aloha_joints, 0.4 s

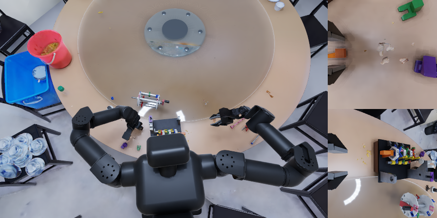R joints -85 -106 106 -124 -32 0 60, 259 -312 221, 0 64 -76, 100 0 0, 33. L joints -82 46 -117 -102 -58 -45 -41, 315 194 22, 0 0 -100, 51 86 0, 43. Camera 10 4 1258, 33 -1 -94, -9 -100 -2
[-1.426, 0.795, -2.047, -1.774, -1.008, -0.793, -0.724, 0.41, -1.483, -1.849, 1.858, -2.165, -0.562, -0.006, 1.049, 0.31]

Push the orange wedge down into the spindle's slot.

[-1.416, 0.787, -2.049, -1.760, -1.019, -0.788, -0.713, 0.40, -1.483, -1.849, 1.858, -2.165, -0.562, -0.006, 1.049, 0.32]
